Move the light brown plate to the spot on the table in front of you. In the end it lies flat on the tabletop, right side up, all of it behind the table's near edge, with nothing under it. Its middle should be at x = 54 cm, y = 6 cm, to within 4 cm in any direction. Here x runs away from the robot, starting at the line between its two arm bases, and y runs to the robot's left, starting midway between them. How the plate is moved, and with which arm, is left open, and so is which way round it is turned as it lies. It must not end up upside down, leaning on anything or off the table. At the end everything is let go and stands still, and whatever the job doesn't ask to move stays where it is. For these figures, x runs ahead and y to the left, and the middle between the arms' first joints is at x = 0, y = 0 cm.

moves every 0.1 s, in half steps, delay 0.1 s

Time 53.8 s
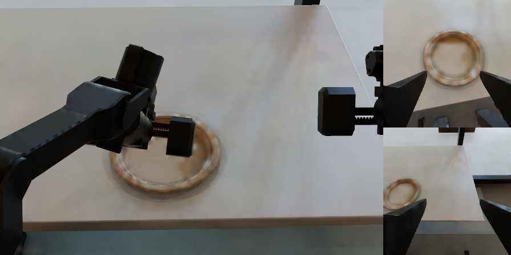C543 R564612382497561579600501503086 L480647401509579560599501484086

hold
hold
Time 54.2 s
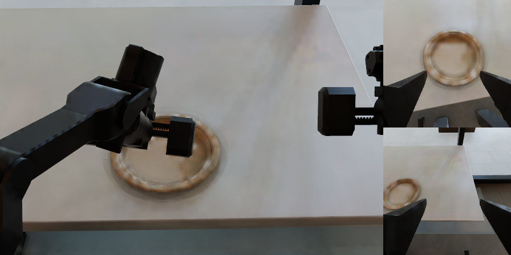C543 R564612382497561579600501503086 L480647401509579560599501484086

hold
hold
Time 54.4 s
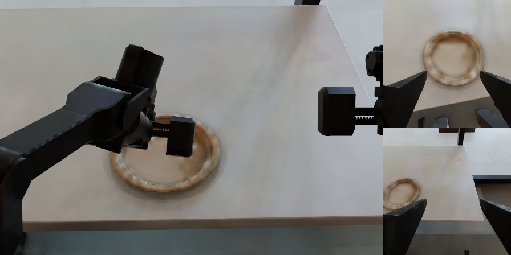C543 R564612382497561579600501503086 L480647401509579560599501484086

done
